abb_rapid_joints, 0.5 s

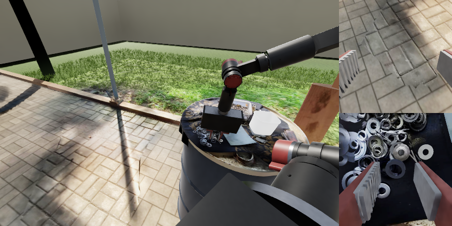R joints 62 51 -69 -111 115 62 94, 334 -494 36, 13 -17 -98, -81 -59 -1, 31. L joints -89 -97 87 -56 36 7 -27, 548 406 -424, 74 3 -67, 1 -100 -3, 70. Torso joints 506. Base. Head -40 33. Camera 91 -31 483, 64 -53 -56, -63 -77 1
T_ROB_R: MoveAbsJ [62.3,50.9,-69.1,-111.3,114.8,61.8,94.0], vmax, fine, tool0;
T_ROB_R: g_MoveTo 30.9;
T_ROB_L: MoveAbsJ [-88.5,-97.2,87.3,-55.7,35.9,7.1,-27.2], vmax, fine, tool0;
T_ROB_L: g_MoveTo 70.0;
Set_torso [505.8];
Set_base [0.0,0.0,0.0];
Set_head [-40.0,33.0];

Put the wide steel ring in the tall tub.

T_ROB_R: MoveAbsJ [61.1,58.0,-68.9,-117.6,107.0,57.2,106.7], vmax, fine, tool0;
T_ROB_R: g_MoveTo 31.0;
Set_base [-0.2,0.0,0.0];
Set_head [-39.9,32.9];
